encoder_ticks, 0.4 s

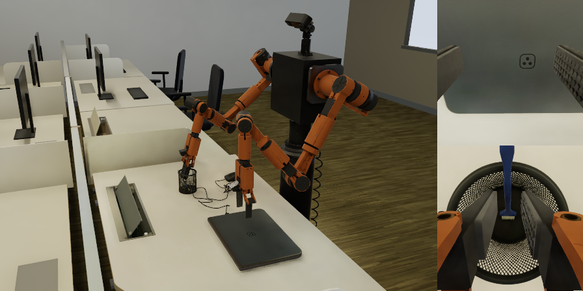R joints 142 -95 -115 -75 12 109 25, 526 -117 83, 28 2 -96, 6 -100 0, 21. L joints -119 -88 103 -110 -14 138 -20, 450 399 143, -2 -1 -100, -1 -100 1, 73. Camera 989 1615 880, -32 -88 -34, -94 34 0
3666,967,735,1198,2190,3285,2327,21,697,1052,3221,793,1890,3619,1819,73

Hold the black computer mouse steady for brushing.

3663,969,735,1205,2192,3274,2325,22,697,1051,3223,796,1891,3616,1819,73
